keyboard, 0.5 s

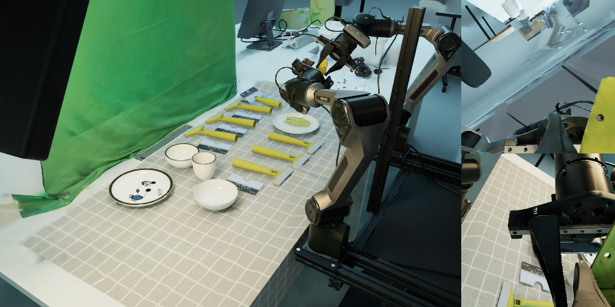R 272 406 1162, -61 36 -70, -75 -53 39, 28. L 258 426 1169, 42 9 91, -72 -57 39, 56. Camera 746, 0 52 86, 100 0 0

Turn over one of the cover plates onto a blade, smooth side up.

R> x6 L> a1 f2 w1
